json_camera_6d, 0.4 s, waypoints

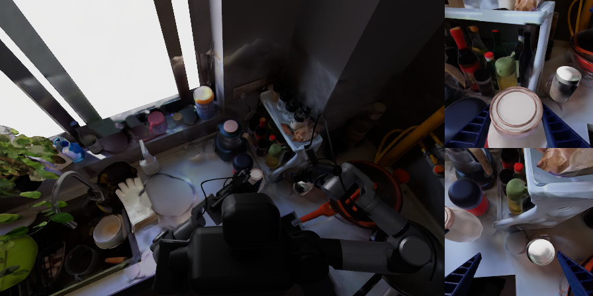R 350 94 1125, -18 -11 98, 94 -32 13, 103. L 159 125 1210, 71 -46 54, 69 63 -36, 62. Camera 1352, -2 -48 -88
{"right": {"position": [0.350, 0.094, 1.125], "rotation": [-0.301, -0.941, -0.155, 0.937, -0.321, 0.134], "gripper": 0.103}, "left": {"position": [0.159, 0.125, 1.210], "rotation": [0.172, -0.622, -0.764, 0.687, 0.632, -0.359], "gripper": 0.062}}

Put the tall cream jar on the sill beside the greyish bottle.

{"right": {"position": [0.350, 0.094, 1.125], "rotation": [-0.301, -0.941, -0.155, 0.937, -0.321, 0.134], "gripper": 0.103}, "left": {"position": [0.022, 0.068, 1.166], "rotation": [0.143, -0.639, -0.756, 0.770, 0.551, -0.321], "gripper": 0.039}}
